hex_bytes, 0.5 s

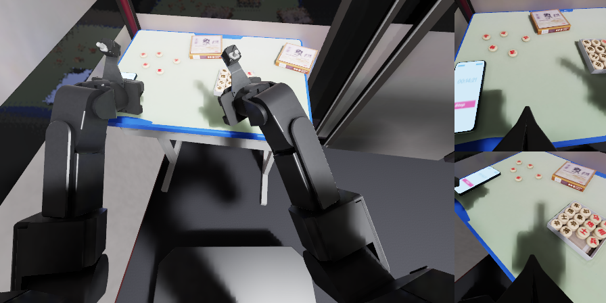R -8 355 356, -50 56 66, 80 0 60, 0. L -218 355 386, 17 56 81, 98 0 -21, 0. Base. Camera 449, 0 86 51, 100 0 0

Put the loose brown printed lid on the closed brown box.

800800800800800800FFF800800800800800800FFF92B7A0806
